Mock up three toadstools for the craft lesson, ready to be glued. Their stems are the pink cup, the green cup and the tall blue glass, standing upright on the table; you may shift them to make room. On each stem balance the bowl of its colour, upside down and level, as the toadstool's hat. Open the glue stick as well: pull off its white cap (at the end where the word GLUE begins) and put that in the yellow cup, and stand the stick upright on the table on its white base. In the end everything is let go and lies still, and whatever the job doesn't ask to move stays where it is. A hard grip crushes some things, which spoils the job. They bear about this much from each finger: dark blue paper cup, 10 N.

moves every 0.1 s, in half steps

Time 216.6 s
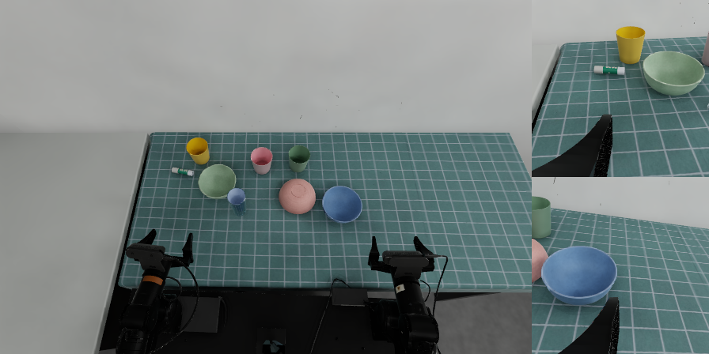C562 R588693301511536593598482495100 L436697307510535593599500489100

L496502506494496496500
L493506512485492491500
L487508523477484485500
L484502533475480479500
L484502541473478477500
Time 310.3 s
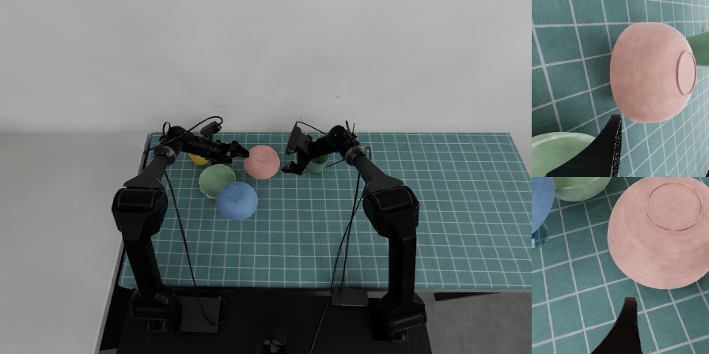C562 R518712375439578516529503596077 L479707375574566516567428486085

R518490505502512496500 L492486500469464478489
R518490507502514496500 L490488501469464478492
R520490507502514496500 L490490503467466478488
R520488507502512496500 L488492503467466478491
R518488507502512496500 L488492503467466478488
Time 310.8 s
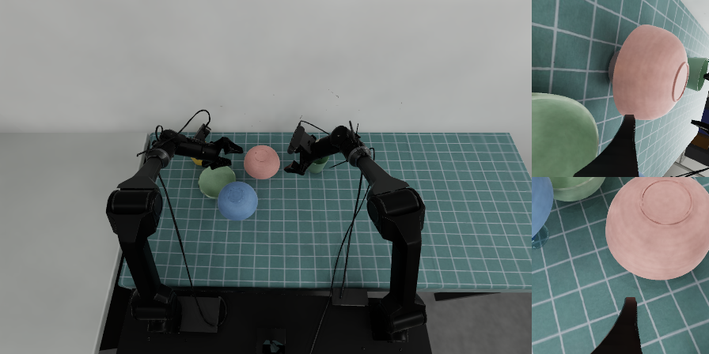C562 R521710374441579518534503594077 L476706375577560521557420518066

R518490505502512496500 L488494501467466478492
R518490505502512496500 L488494501467466478488
R518490505502512496500 L488494501467466478492
R520490507502512496500 L486496503467466478489
R520490507502512496500 L486498503467466478492
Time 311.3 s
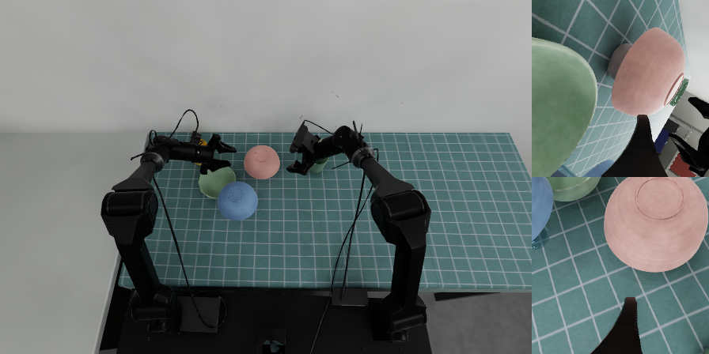C562 R523707373444580520539504592077 L473706374580555526538422549048

R520490507502512496500 L484498505467468478490
R518490507502512496500 L484500505467468478493
R518490507502512496500 L482502505467466478492
R518490505502514496500 L484504501467468478495
R520490505504514496500 L482504503467468478494
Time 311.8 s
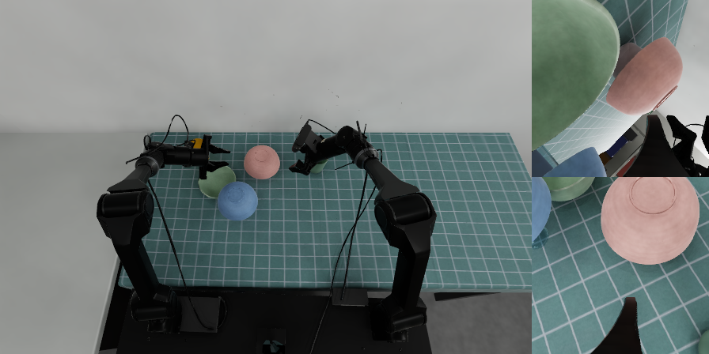C562 R526705371446581522544504590077 L469707374580551531515432572034

R520490507504512496500 L482504505467466478495
R520490507504512496500 L480504505467466478495
R520490507502512496500 L480506505467466478500
R520490507502512496500 L478508507467466478500
R520490505504512496500 L476510507465466478500
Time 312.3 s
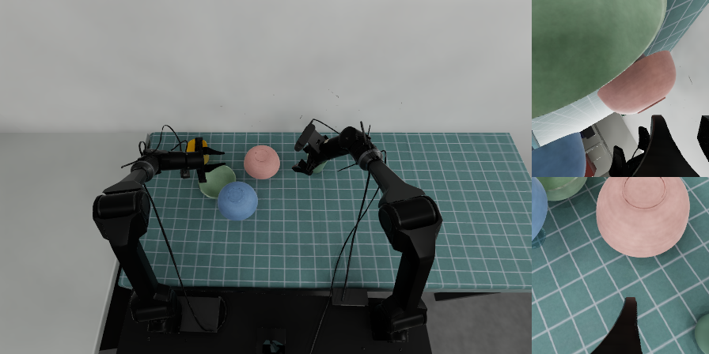C562 R529703370449582525548504587077 L465708374580548537489451586029

R518490505504512496500 L474510505465468478500
R518488505504514496500 L474512505465468478500
R520488507504514498500 L474514505465468478500
R520488505504514498500 L476516503465466478500
R520488505504512498500 L474520503465466478500
